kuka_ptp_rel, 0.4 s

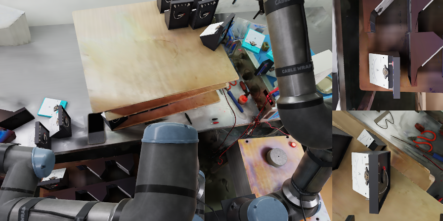R joints -83 -115 -35 -114 96 54, 657 -172 499, 11 11 -99, -72 -67 -15, 88. L joints -16 -105 -100 -64 88 163, 300 648 142, 4 0 -100, -100 0 -4, 87. Camera 53 278 1027, 43 -16 -89, -19 -98 9

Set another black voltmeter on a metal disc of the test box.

R: PTP_REL {A1 1.53, A2 -2.43, A3 -3.19, A4 2.90, A5 -2.41, A6 2.09}
L: GRIP(87.6)
